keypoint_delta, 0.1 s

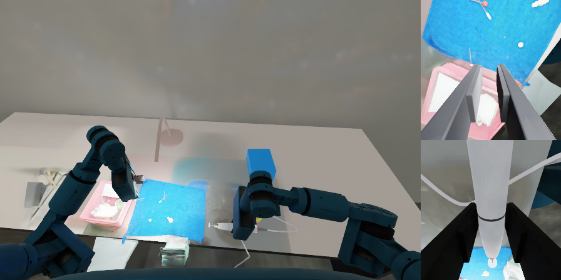R 86 725 312, -14 99 2, -10 0 -99, 26. L -287 657 405, 5 100 2, 36 0 -93, 15. Base. Camera 770, 0 69 73, 100 1 0

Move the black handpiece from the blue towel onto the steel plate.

R501500499496499475502499526 L500500500498500504502500496 B500500500
